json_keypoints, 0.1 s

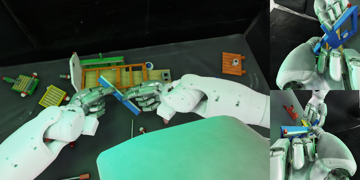R 428 53 159, -12 99 -11, -40 5 92, 6, tips -40 -87 193, -40 -100 193, -25 -78 97, -5 -81 92, 14 -86 82. L 457 81 175, 23 -97 -13, 40 21 -89, 8, tips -42 85 191, -42 101 191, -27 76 99, -5 78 94, 13 84 84. Camera 159 60 799, 41 -7 -91, -17 -98 0
{"right": {"points": [442.7, -64.9, 172.4, 433.3, 52.8, 147.6, 423.1, 54.2, 171.1], "thumb": [-40.3, -87.2, 193.3], "index": [-40.1, -99.8, 193.1], "middle": [-25.2, -78.0, 96.9], "ring": [-4.7, -80.9, 91.5], "little": [13.6, -86.3, 81.7]}, "left": {"points": [429.4, 196.9, 190.7, 462.2, 84.1, 162.5, 450.9, 78.0, 187.8], "thumb": [-41.7, 85.3, 191.1], "index": [-42.2, 101.5, 191.2], "middle": [-26.5, 76.1, 98.6], "ring": [-5.5, 78.4, 94.0], "little": [12.8, 84.3, 83.9]}}

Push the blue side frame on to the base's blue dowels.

{"right": {"points": [442.5, -65.0, 172.4, 432.2, 52.9, 150.1, 424.2, 54.0, 168.4], "index": [-40.2, -99.9, 193.1]}, "left": {"points": [432.3, 196.2, 190.6, 465.0, 83.3, 162.9, 454.2, 77.4, 187.4], "little": [12.8, 84.3, 83.8]}}
